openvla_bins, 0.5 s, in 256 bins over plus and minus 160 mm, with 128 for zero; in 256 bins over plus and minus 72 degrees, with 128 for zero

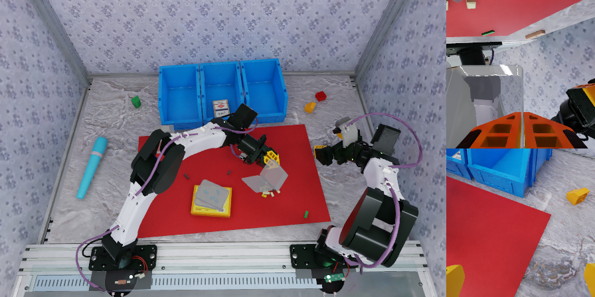R 342 -22 953, -45 -34 83, 85 -46 27, 93. L 166 50 933, 81 58 1, 57 -80 21, 1. Camera 950, -1 -50 -86

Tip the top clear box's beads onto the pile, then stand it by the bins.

128 129 129 127 128 128 255 128 120 103 143 128 133 0
